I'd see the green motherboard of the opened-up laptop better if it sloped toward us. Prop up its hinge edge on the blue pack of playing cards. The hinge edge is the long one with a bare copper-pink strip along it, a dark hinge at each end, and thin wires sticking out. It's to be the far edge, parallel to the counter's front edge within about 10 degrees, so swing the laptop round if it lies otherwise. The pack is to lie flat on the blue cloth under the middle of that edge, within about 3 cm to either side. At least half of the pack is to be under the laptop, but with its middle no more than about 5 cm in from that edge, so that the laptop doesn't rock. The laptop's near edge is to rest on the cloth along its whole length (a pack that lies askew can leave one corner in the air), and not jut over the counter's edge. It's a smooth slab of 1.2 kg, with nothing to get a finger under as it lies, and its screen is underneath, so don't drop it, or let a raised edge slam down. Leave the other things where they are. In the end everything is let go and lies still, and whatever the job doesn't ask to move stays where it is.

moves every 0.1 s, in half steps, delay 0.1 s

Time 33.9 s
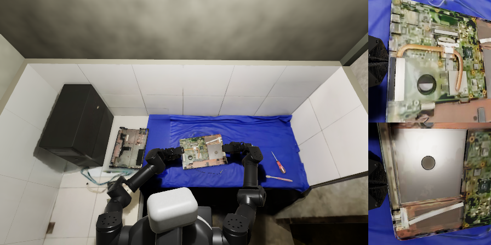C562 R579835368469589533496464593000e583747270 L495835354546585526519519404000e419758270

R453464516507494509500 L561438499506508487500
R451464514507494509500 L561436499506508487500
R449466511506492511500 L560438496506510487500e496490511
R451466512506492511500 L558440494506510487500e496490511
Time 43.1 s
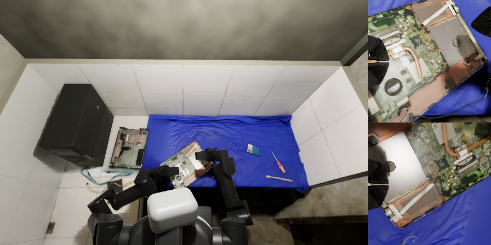C562 R530817346465590527494469595000e571766245 L487819320545586525512523403000e397759252

R488494478502510500500 L518488525504512501500
R488496476502510500500 L518490525504512501500
R488498474500512502500 L516492527504514501500
R488498474500512502500 L515492529502514500500
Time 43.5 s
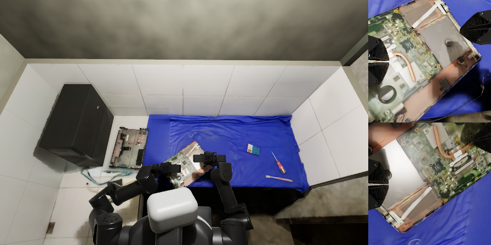C562 R529816341467590530503469595000e570768239 L491818323547586522502524403000e399757258

R488498474502512502500e507502471 L513490531504512503500
R489498472502512502500e511500471 L513490531504512503500
R492498478500506502500 L512492524504510501500
R494500479500508502500 L507494528504510501500
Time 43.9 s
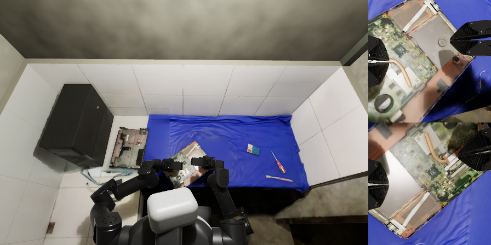C562 R527817336469589533511469594000e569769233 L494817328548586518493524403000e400755263

R498500477502512502500 L507496528502514500500
R493502472501512504500 L506494534504514503500
R495502473499512504500e507500473 L506496534504514503500
R495502473499512504500e510498475 L509496532504514503500
